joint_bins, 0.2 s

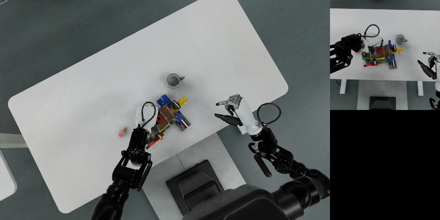R joints -16 -18 73 119 -111 -29 7, 356 -171 304, 38 90 22, 67 -43 60, 34, tips -67 131 180, -66 179 195, -65 125 143, -84 131 131, -103 137 120. L joints -103 25 24 -83 48 -5 15, 440 26 171, -27 -43 -86, 89 -46 -5, 34, tips 38 111 195, 41 178 210, 45 124 155, 66 127 146, 87 134 139. Camera 343 54 1395, 9 -5 -99, -48 -88 0

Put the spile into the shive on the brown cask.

128 128 128 128 128 128 128 116 128 128 128 128 128 128 128 128 128 128 128 128 128 128 128 118 136 126 128 124 116 125 110 128 128 128 128 128 128 128 128 128 128 128 128 128 128 128
